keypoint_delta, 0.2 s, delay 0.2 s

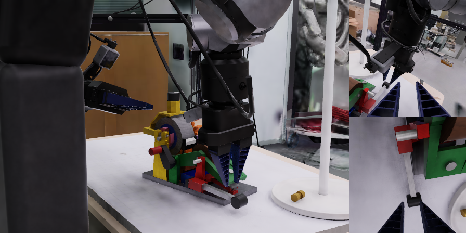R 107 319 927, 2 100 7, 78 -6 62, 25. L -58 183 979, 88 0 -48, -45 -32 -83, 25. Camera 385, 0 21 98, 100 0 0

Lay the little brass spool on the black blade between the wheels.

R498496485501501505512498505 L507486506499485499504489506
